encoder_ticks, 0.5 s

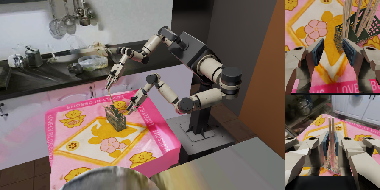R joints 7 101 75 -70 19 69 -10, 641 -48 317, 66 48 -57, 55 -83 -5, 10. L joints -37 94 139 66 -35 -96 136, 542 122 199, 59 -10 -80, -11 -99 5, 35. Camera 851 1239 1125, -29 -77 -56, -94 35 0
2132,3199,2904,1249,2264,2832,1933,10,1624,3114,3631,2803,1648,960,3593,35

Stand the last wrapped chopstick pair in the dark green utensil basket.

2021,3180,2872,1265,2271,2710,1901,6,1624,3114,3631,2803,1648,960,3593,36
